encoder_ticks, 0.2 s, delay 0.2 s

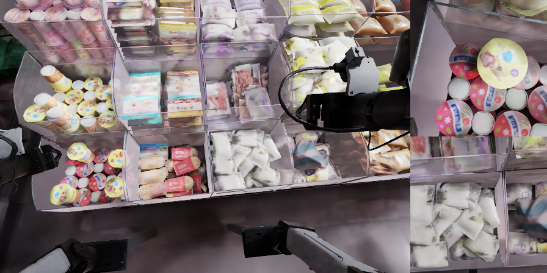R joints -14 76 98 -83 -7 -11, 274 -326 356, 49 1 -87, -2 -100 -2, 98. L joints 31 76 46 -31 9 15, 285 418 141, 50 10 -86, 23 -97 2, 85. Camera 83 -38 705, 39 -7 -92, -8 -100 4
1894,2912,3159,1103,1971,1928,98,2399,2916,2572,1697,2155,2217,85

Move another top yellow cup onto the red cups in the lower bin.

1894,2912,3159,1103,1971,1928,98,2272,3095,2911,1545,2002,1955,85
